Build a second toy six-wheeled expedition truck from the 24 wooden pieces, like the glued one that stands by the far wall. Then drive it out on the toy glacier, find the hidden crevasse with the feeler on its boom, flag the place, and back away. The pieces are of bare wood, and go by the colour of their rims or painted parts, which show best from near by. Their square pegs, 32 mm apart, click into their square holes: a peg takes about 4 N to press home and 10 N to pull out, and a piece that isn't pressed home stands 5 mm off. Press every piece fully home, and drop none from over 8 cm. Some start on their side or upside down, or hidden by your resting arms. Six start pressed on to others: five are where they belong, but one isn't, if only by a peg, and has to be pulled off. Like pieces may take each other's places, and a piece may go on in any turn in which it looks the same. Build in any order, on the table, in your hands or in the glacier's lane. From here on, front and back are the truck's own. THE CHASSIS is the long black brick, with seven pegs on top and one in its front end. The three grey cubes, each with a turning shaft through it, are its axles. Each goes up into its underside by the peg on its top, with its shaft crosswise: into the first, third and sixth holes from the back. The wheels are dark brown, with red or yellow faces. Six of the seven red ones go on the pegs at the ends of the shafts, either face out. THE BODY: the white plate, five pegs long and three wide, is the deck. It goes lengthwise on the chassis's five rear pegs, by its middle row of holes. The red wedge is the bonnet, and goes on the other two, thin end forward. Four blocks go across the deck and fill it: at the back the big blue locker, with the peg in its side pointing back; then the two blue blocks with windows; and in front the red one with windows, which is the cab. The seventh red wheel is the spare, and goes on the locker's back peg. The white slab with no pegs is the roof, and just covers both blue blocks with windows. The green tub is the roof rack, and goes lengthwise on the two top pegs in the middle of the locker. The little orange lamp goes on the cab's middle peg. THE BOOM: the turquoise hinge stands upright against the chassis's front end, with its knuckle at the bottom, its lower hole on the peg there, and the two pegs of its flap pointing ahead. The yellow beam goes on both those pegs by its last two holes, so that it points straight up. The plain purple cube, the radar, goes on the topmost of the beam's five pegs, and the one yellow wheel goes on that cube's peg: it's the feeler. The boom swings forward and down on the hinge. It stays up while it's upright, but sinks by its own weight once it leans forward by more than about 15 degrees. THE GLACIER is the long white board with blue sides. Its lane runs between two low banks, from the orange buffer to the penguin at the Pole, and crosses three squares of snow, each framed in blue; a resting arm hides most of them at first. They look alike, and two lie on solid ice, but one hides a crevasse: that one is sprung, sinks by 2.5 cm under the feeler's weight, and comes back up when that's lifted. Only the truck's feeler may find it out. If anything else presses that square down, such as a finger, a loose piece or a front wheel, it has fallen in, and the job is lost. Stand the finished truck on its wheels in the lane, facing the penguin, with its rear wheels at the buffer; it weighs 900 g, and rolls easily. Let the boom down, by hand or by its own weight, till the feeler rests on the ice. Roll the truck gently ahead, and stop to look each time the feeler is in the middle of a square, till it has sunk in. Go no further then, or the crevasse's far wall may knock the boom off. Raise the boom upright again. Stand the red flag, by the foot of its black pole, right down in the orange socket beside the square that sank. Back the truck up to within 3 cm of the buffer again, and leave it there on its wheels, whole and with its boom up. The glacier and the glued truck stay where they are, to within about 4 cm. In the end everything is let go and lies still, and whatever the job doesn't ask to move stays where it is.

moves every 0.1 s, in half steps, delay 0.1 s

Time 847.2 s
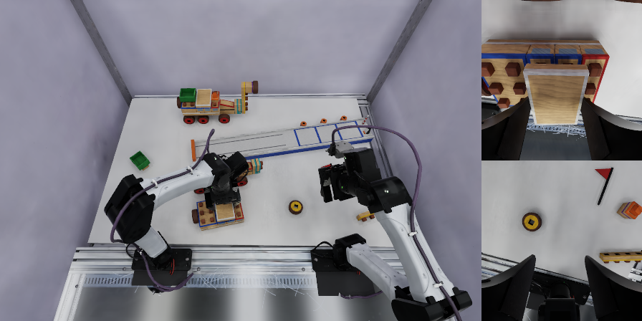C559 R564697335486581557596499526066 L478728332497599512598501520063

L495498506507494502490
L495498506507494502490
L495498504506496501490
L497498502
hold
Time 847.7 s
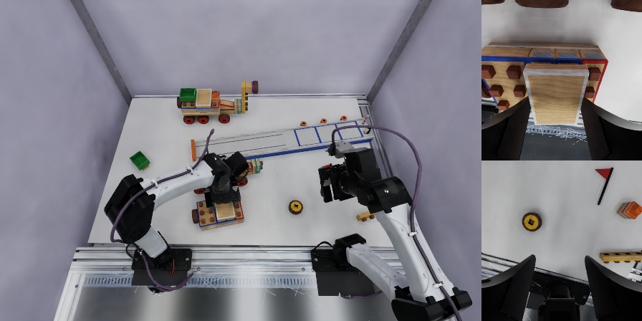C559 R564697335486581557596499526066 L478728333496599514598501522063

L500494500
L500494500
L500494497
L502496499
hold
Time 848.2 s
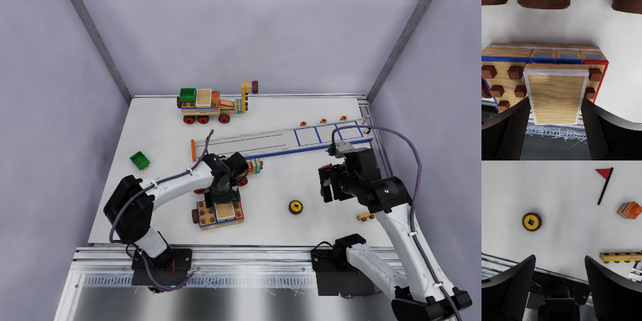C559 R564697335486581557596499526066 L478728334496599515597501523063

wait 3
L499504496
L497508492
L497508492
L499504496
hold
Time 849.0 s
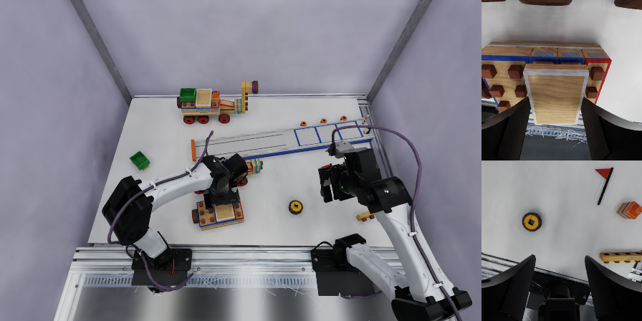C559 R564697335486581557596499526066 L477729333496599516598500522063

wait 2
L502504499
L502508499
L502508499
L502506499
L502504499
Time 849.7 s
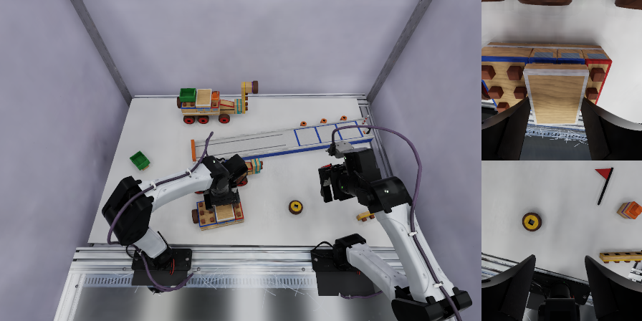C559 R564697335486581557596499526066 L477729333496599516597500522063

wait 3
L488520491496500508490
L476536485492500513490
L476534485492500513490
L467544479489500518490
L461554474484500522490
L456562471483500525490
L456562471482500526490
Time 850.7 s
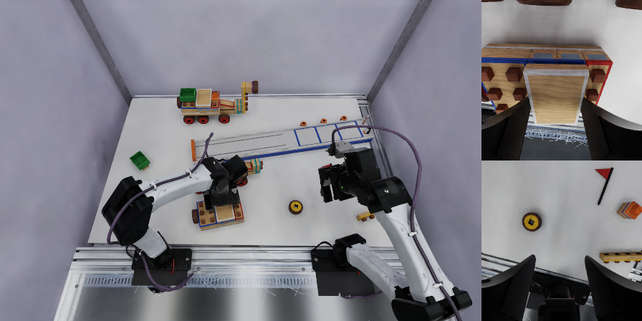C559 R564697335486581557596499526066 L477730333496599516597500522063

L452568469481500529490
L449570468480500530490
L446572468480500530490
L445572466480500530490
L441576464479500533490
L439578461478500534490
L436578460476500535490
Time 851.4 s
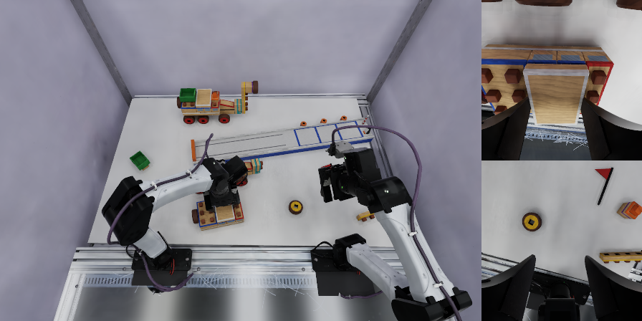C559 R564697335486581557596499526066 L477731333497599517598500522064

L500500500500500500490
L500500500500500500490
L500494500
hold
R485480514507488502500 L496500498
R471460529512474503500 L496498498
R444438542519446506500 L496498498
R422418550528422507500 L496500498
R406420547530404507484 L498498497
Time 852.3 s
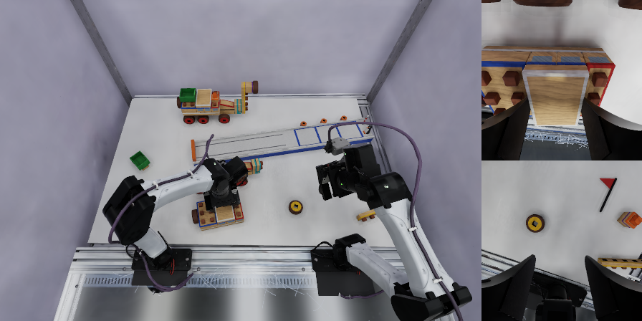C559 R561694338479580556593499537066 L477732333496599516598500522063

R399428538530394507484 L497498500
R394440529532390509488 L497498500
R391446524534388512500 L499500498
R387452526535388517500
R384456528534388519500
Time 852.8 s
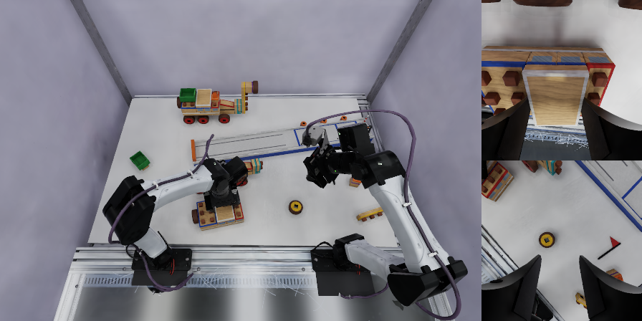C559 R545686345447573542558495581050 L477732333496599516598500522063

R383464540533392525500
R382474545533396531500
R385498560526406535500
R388516571520416537500
R394548581512434536500
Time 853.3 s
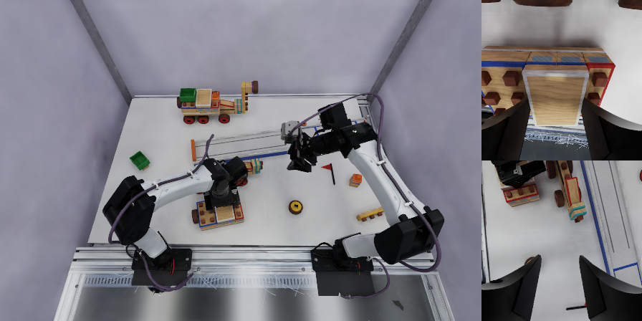C559 R527687356423563512506489599050 L477732333496599516598500522063

R401572585504448532500
R412596575497464527500
R420606570491476522500
R432590536489484516500
R440568510490488513500
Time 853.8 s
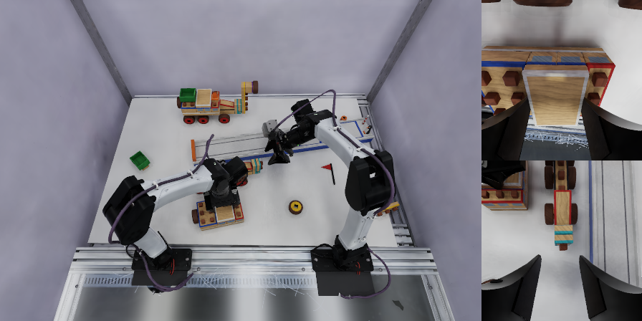C559 R514711372417555489484496599050 L477732333496599516598500522063

R456522495497490512500
R469494488497494512500
R481490484493496510500
R487492482492496509500
R487494480490496507500
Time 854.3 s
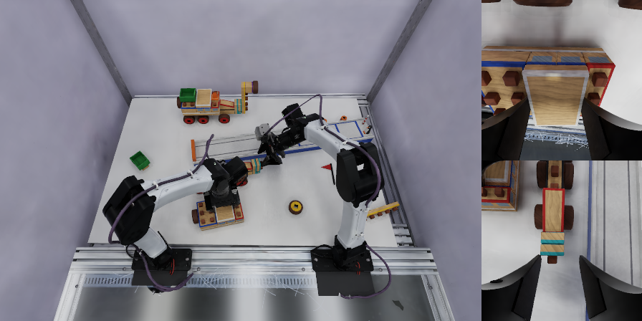C559 R509717375417554487481495598050 L477732333496599516598500522063

R487494480490496507500
R489494481490496507500
R491496482492498506500
R495500486492498503500
R500504490
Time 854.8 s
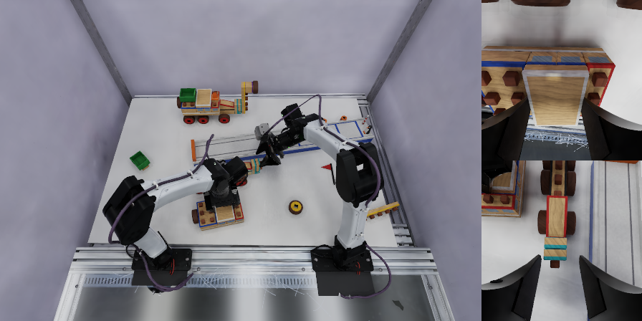C559 R507716373415550484480496598050 L477732333496599517598500522063

R502504496
R503504498
R504504499
R504504499
R503504500
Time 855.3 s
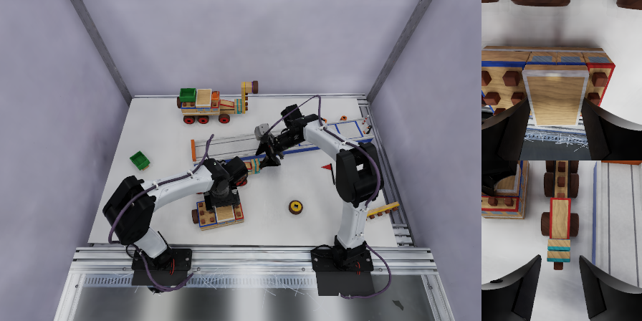C559 R507716372415550483479498598050 L477732333496599517598500522063

R501504502
R502504503
R502504503
R502502503
R501502502
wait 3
R488516497
R476530491
R473530490
R470528497
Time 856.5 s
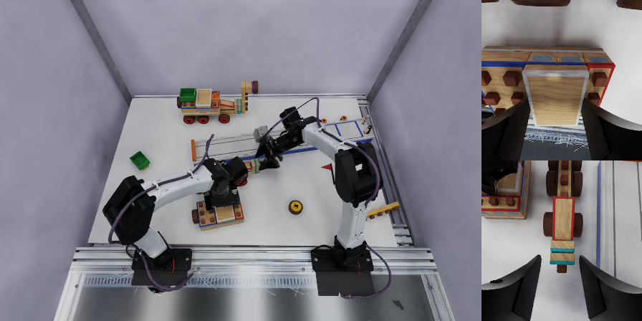C559 R506719370415550481479501598050 L477732333496599517598500522063

R472522509508504501500
R474524512508504501500
R477526509506504501500
R478518514506502501500
R484512512506502501500
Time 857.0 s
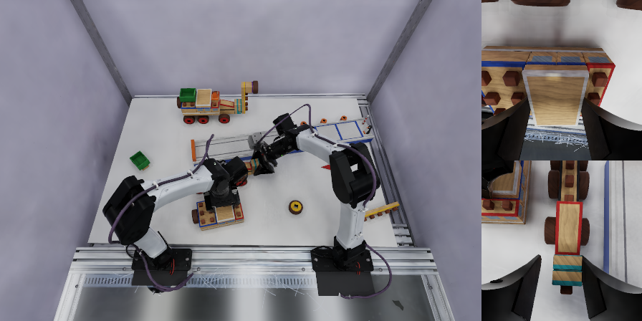C559 R501724368415550481479500598050 L477732333496599517598500522063

R486510511
R484510509
R483514507
R485514506
R490512507
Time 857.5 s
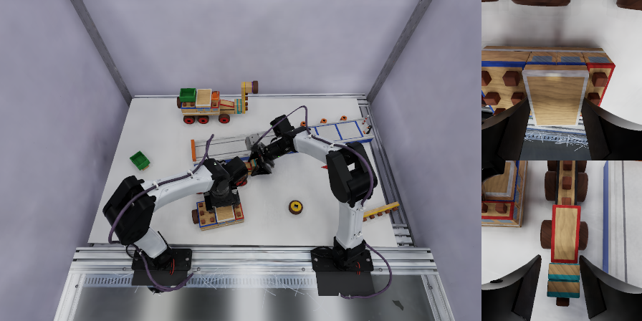C559 R499726369415550482479499598050 L477732333496599517598500522063

R494506509
R496502508504504499490
R496502508504502499490
R496502508504502499493
R496498508
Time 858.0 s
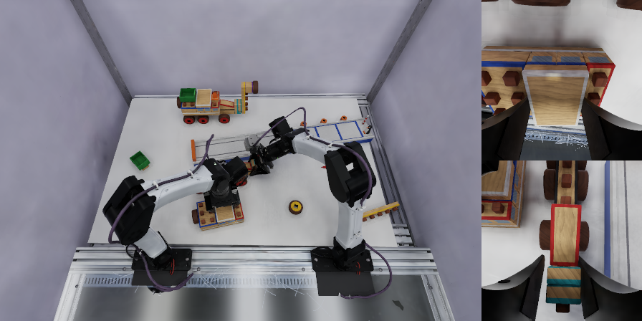C559 R499727369415550482479499598040 L477732333496599516598500522063

R496498505
R498498504
R498498501500500500460
R500498500500500500460
R500498500500500500469
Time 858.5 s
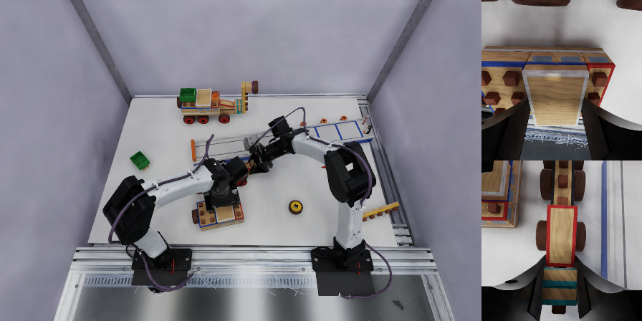C559 R498727370415550484480498598031 L477732333496599516598500522063

R500498500500500500469
R500498500500500500469
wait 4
L491480494498500504490
L482460486493500508490
L480432487492502509490
L484410492493502508490
L491382514496506505490
L491366529497508502490
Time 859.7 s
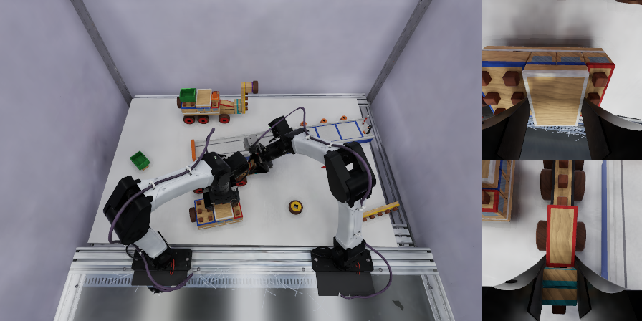C559 R498727370415550484480498598031 L477723332493599514598504522063

L488366561498510501490
L481378586498508501490
L466410612501508502490
L460436627503508500490
L454472619503506500490
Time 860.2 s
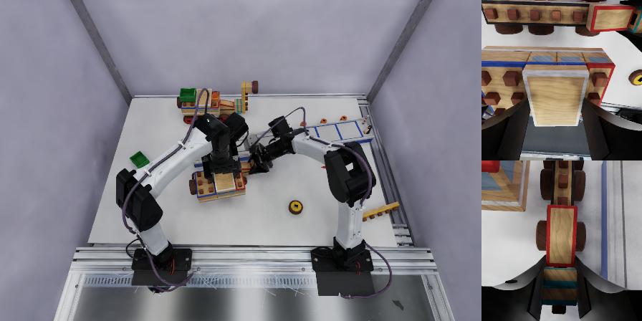C559 R498727370415550484480498598031 L479701350497599516598500520063

L454496606506504501490
L467522567504504499490
L482536536506504498490
L491540512505504496490
L493548498502502499490
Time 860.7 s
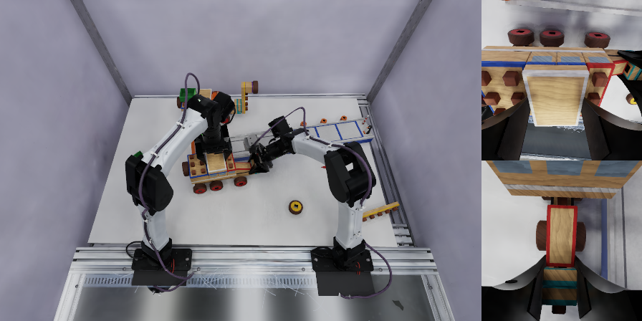C559 R498727370415550484480498598031 L471704366494599514598503521063

L493526498
L496502505509500496490
L497490510511500494490
L494490505509500496490
L492490503508500497490
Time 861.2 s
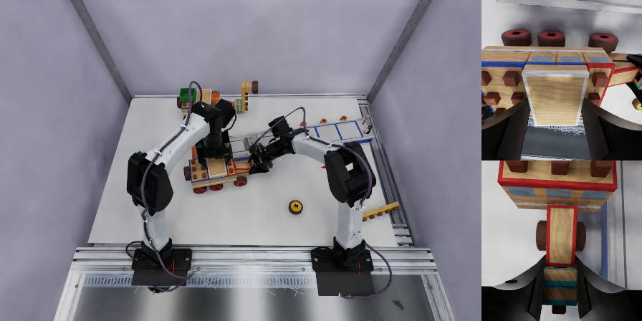C559 R498727370415550484480498598031 L471710365494599512598504521063

L491490502508500497490
L493488500506500498490
L494488502
L494488502
L497488502
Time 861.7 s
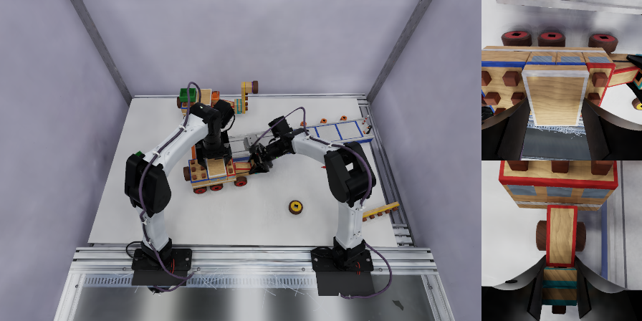C559 R498727370415550484480498598031 L471710365495599513598502521063

L498490501
L498494501
hold
hold
hold
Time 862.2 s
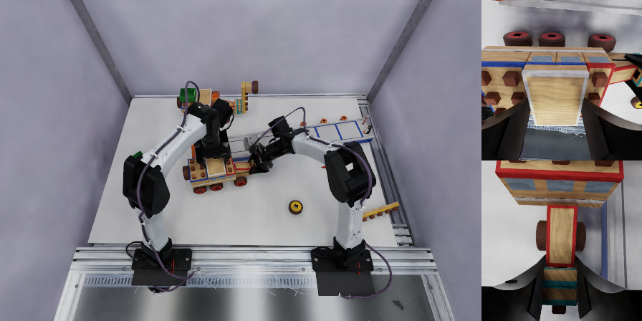C559 R498727370415550484480498598031 L470709365495599515598502521063

L504504505
L508510507503502500490
L512514509
L512514509
L510514507
L508512504
L507512502
L507512502
